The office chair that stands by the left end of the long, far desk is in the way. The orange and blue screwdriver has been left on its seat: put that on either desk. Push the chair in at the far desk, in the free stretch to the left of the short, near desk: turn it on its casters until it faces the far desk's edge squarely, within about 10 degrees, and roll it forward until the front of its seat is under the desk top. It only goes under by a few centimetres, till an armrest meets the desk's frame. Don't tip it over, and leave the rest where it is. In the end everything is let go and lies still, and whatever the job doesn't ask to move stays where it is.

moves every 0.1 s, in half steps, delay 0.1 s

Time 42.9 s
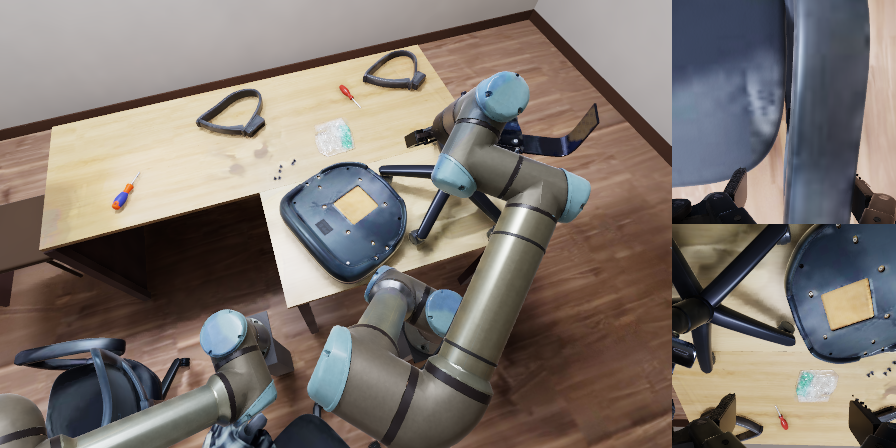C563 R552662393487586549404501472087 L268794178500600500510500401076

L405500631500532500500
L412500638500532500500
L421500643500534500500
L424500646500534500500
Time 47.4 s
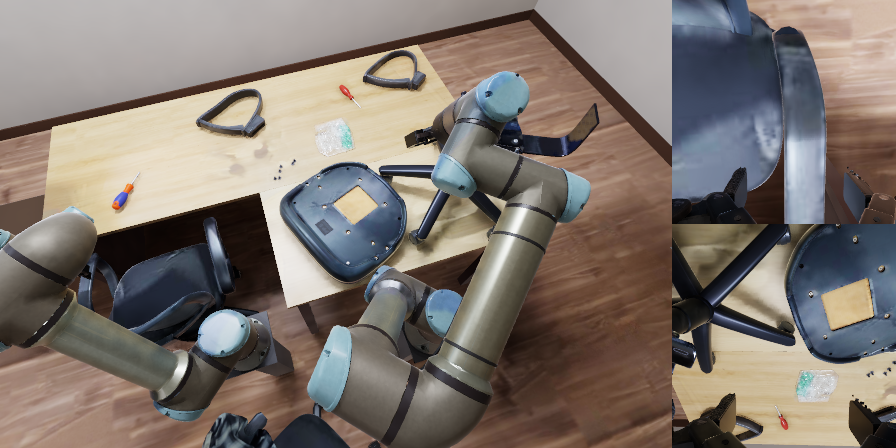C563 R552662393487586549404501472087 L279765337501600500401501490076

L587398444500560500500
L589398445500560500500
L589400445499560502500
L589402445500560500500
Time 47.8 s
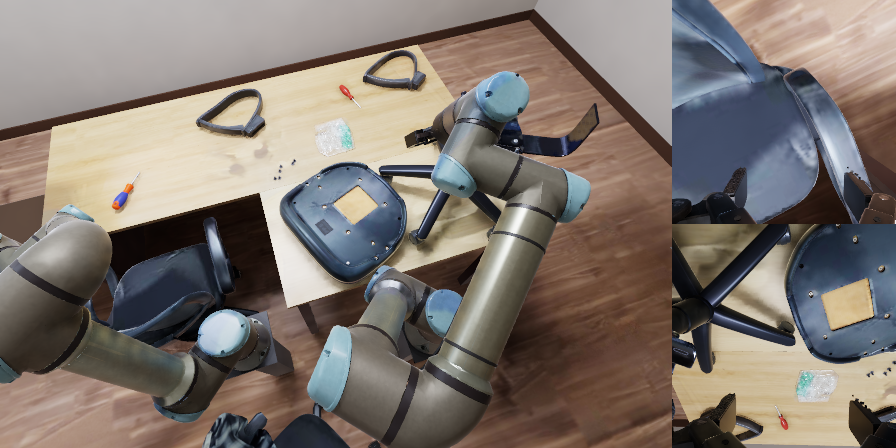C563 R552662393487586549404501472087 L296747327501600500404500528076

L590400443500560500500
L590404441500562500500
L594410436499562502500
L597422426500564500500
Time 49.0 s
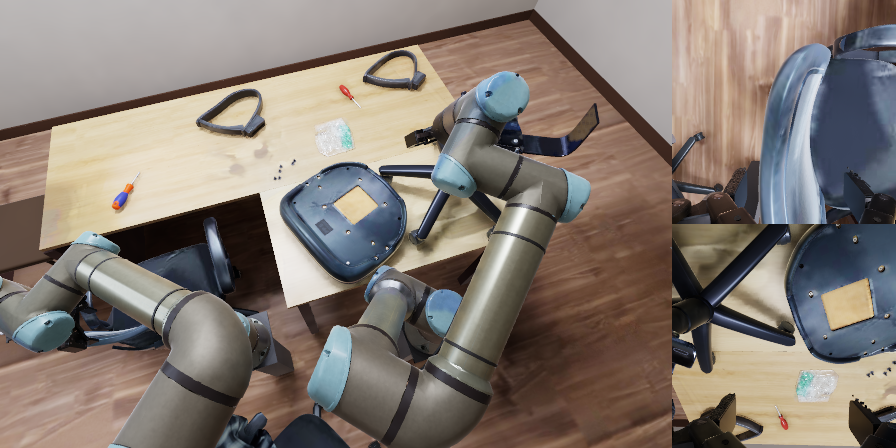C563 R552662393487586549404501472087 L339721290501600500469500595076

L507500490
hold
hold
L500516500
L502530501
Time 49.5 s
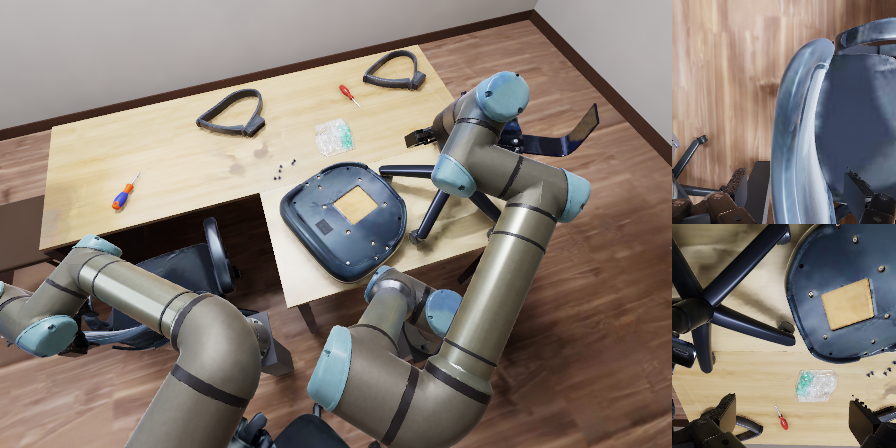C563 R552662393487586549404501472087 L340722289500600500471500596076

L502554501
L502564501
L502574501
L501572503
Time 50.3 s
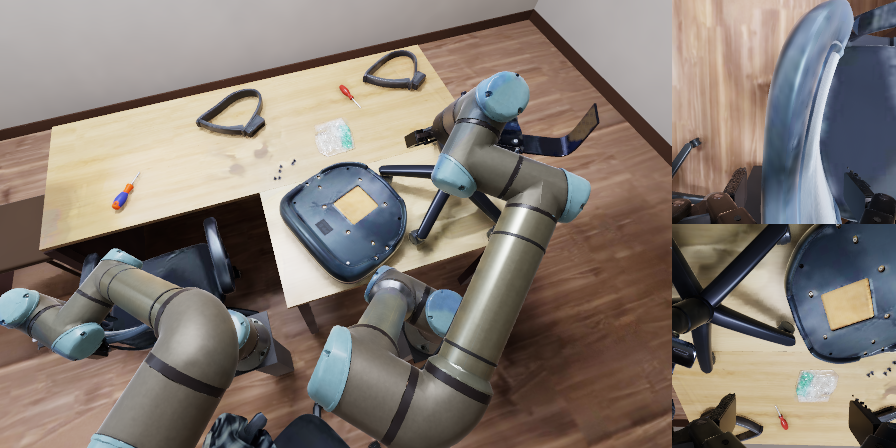C563 R552662393487586549404501472087 L341742290500600500471500596076

L493508521
L493504523
L492500525
L489498528
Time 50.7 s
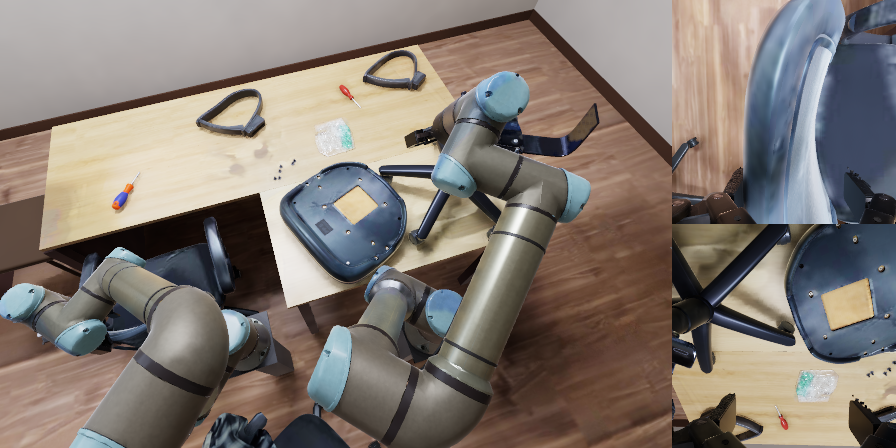C563 R552662393487586549404501472087 L340743294501600500471500596076

L485498533
L483498541499502502500
L481498546
L480498548
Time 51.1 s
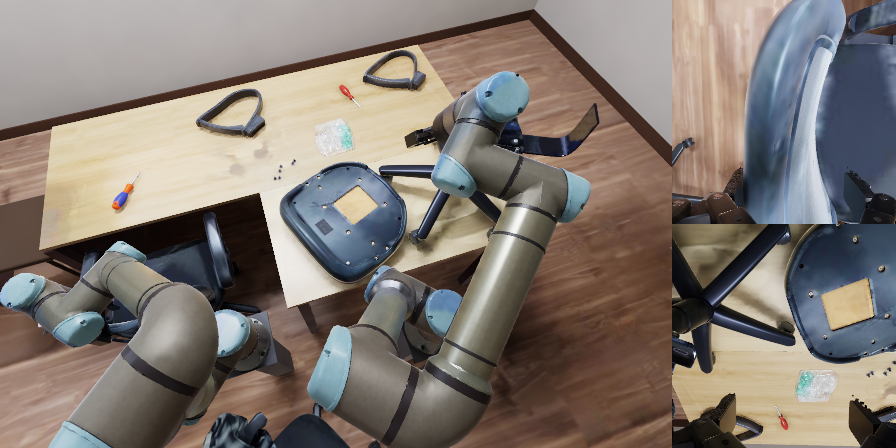C563 R552662393487586549404501472087 L337743301500600500472500596076

L479500546
L480500548500502500500
L481498546
L481498546
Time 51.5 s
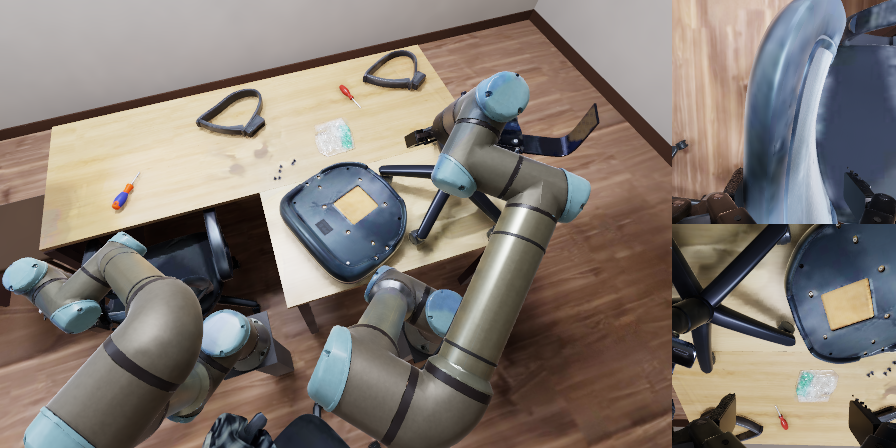C563 R552662393487586549404501472087 L334743309500600499473501596076

L483498541
L487500536502502501500
L491500520
L495500509
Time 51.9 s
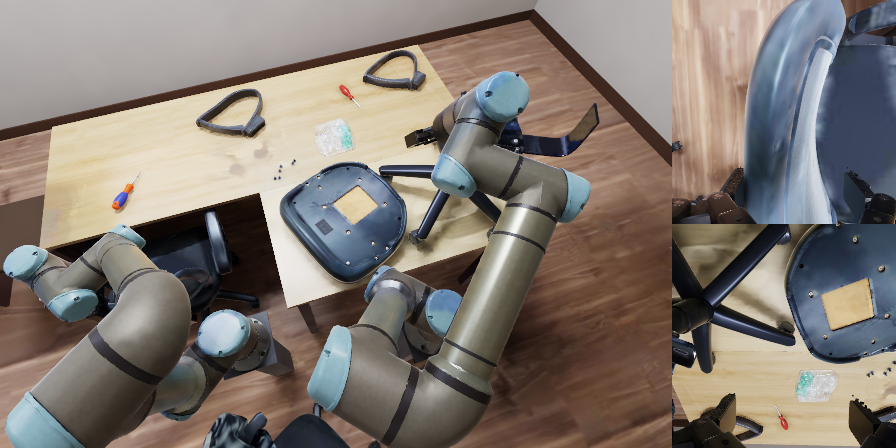C563 R552662393487586549404501472087 L332743315500600500474500596076

L497498501
hold
hold
L502490488
L507482473
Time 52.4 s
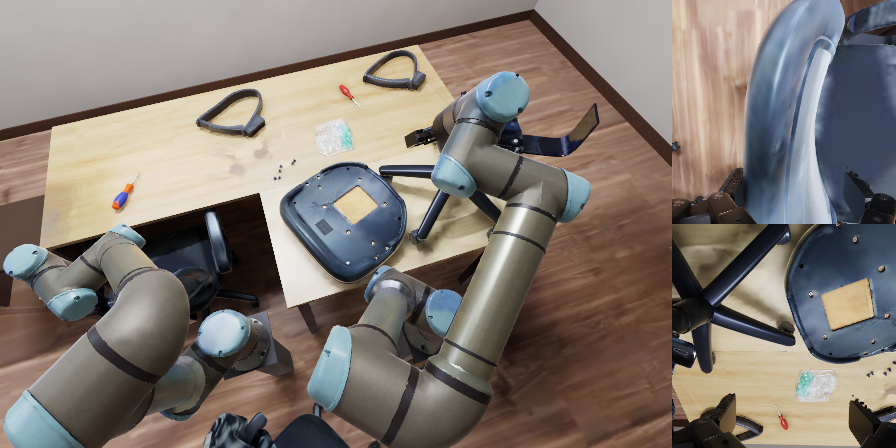C563 R552662393487586549404501472087 L332742314500600500474500597076

L508448469
L505422477
L503386484
L503374484
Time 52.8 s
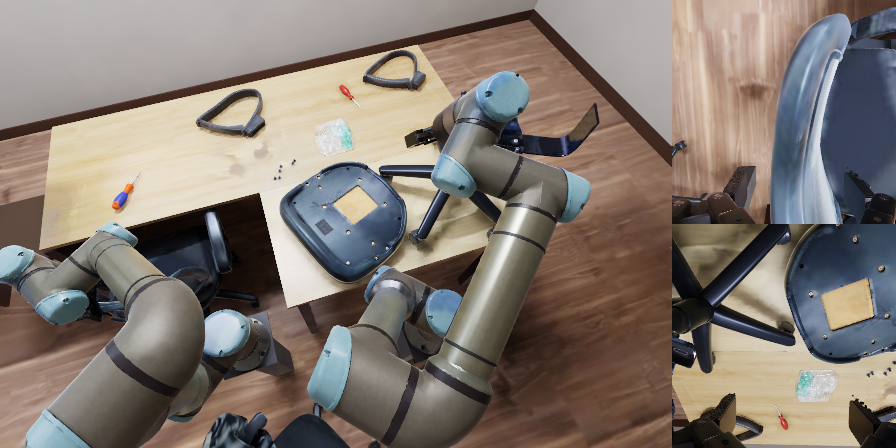C563 R552662393487586549404501472087 L333730310500600500474500597076

L504380489
L503398490
L502430492
L500448494
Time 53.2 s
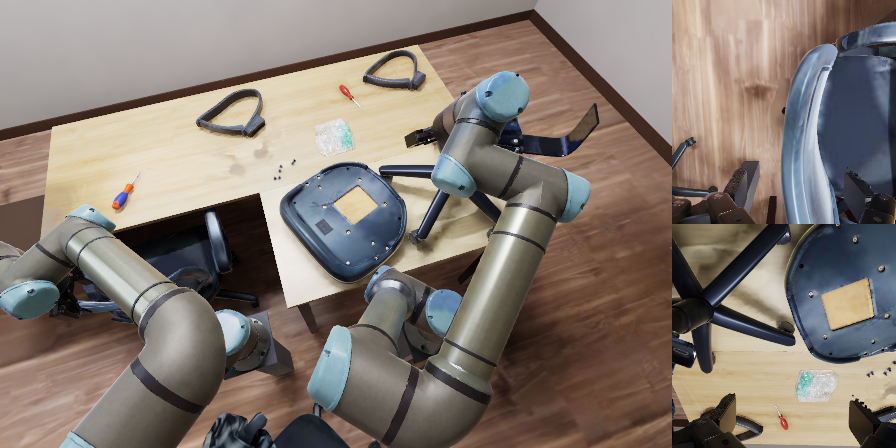C563 R552662393487586549404501472087 L334711308500600500474500597076

L501476496
L501488498
hold
hold
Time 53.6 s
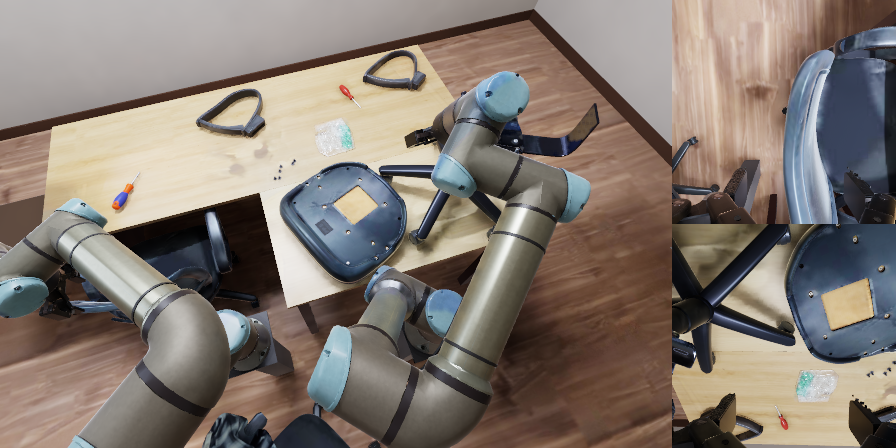C563 R552662393487586549404501472087 L334708308500600500474500597076

hold
hold
hold
hold
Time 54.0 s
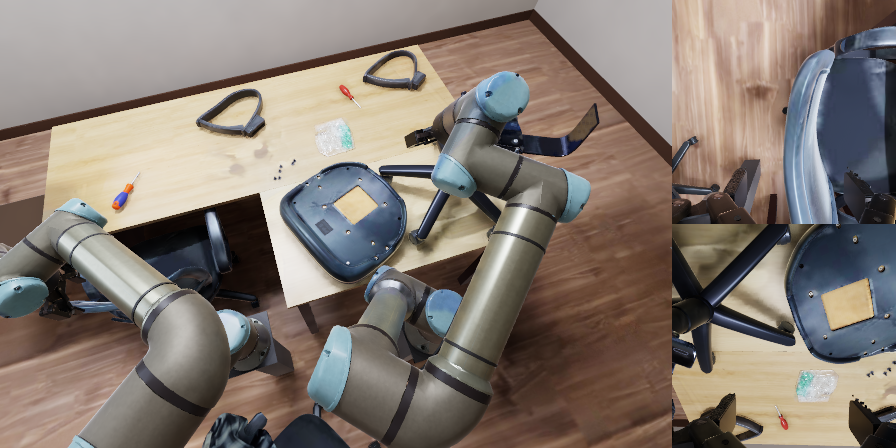C563 R552662393487586549404501472087 L334708308500600500474500597076

hold
hold
hold
hold
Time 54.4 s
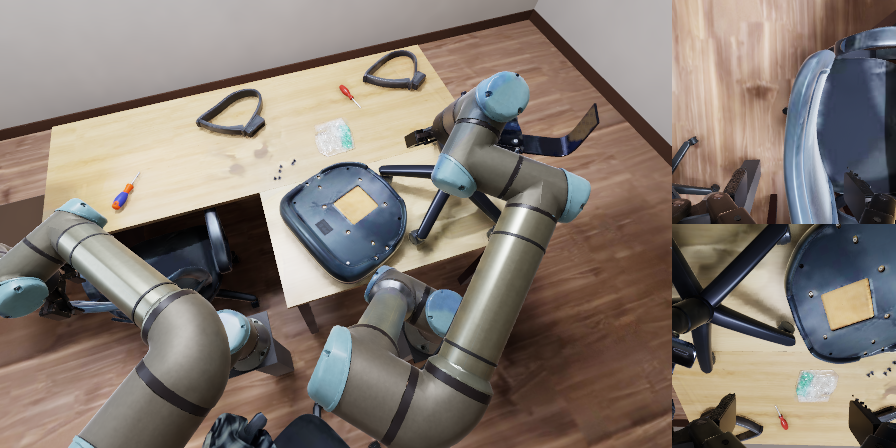C563 R552662393487586549404501472087 L334708308500600500474500597076

hold
hold
hold
hold
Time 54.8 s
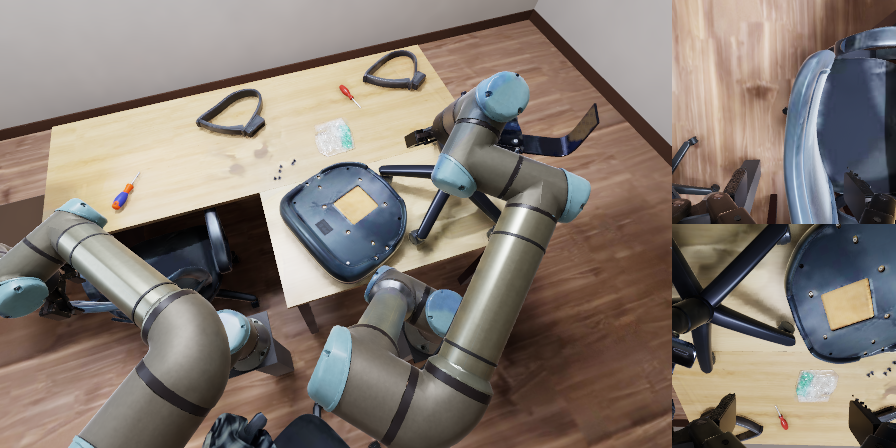C563 R552662393487586549404501472087 L334708308500600500474500597076

done
